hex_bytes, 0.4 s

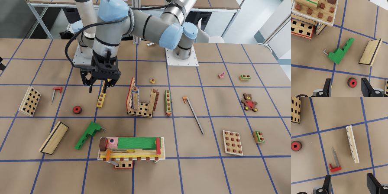R -618 464 400, 0 100 0, -99 0 15, 59. L -175 476 301, -33 90 -28, -90 -39 -21, 50. Camera 809, 4 87 50, 100 -4 0

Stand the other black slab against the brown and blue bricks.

8008008008008008005517CC90287C81D8928C26EE
